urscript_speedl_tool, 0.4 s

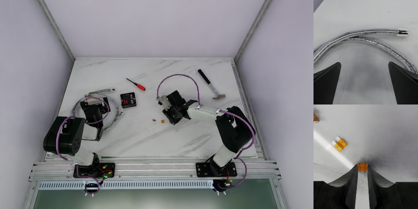R 95 928 438, -33 90 30, 68 1 73, 17. L -334 881 523, -27 21 94, 96 6 26, 84. Camera 945, 1 86 50, 100 -1 0

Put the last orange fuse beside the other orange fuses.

speedl(in_tool([0.009, -0.002, -0.015, 0.00, 0.06, -0.01]), a=5) # right
rq_move(129) # right
speedl(in_tool([0.000, 0.000, 0.000, 0.00, 0.00, 0.00]), a=5) # left
rq_move(0) # left
